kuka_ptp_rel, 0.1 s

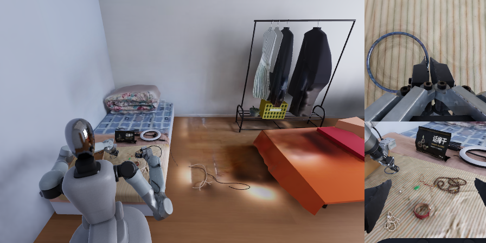R joints -96 62 72 136 40 -34 -23, 418 -326 252, 93 26 -26, 27 -96 0, 92. L joints -25 -90 80 -50 -131 30 -38, 706 -95 31, 48 -14 -87, -29 -96 0, 4. Camera -924 -256 1275, 82 -29 -49, -33 -94 0

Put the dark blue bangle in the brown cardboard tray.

L: PTP_REL {A1 0.06, A2 0.06, A3 0.03, A4 -0.09, A5 0.02, A6 -0.02, A7 0.00}
L: GRIP(0.0)
